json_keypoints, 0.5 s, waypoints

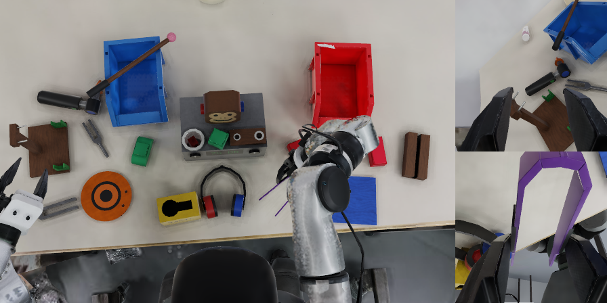R 244 -122 61, -34 31 -89, -70 -72 1, 40. L 261 331 185, 95 -18 -26, -30 -74 -61, 42. Camera 89 -1 922, 26 0 -97, -2 -100 0
{"right": {"points": [284.0, -159.0, 167.6, 264.6, -100.0, 60.6, 222.6, -143.1, 61.4]}, "left": {"points": [147.5, 352.1, 216.1, 252.0, 307.9, 166.2, 270.9, 353.8, 204.1]}}

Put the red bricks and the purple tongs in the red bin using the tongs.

{"right": {"points": [298.1, -207.9, 195.9, 324.3, -181.1, 78.3, 272.6, -206.7, 75.2]}, "left": {"points": [147.6, 352.2, 216.2, 252.1, 307.7, 166.2, 271.1, 354.1, 204.6]}}
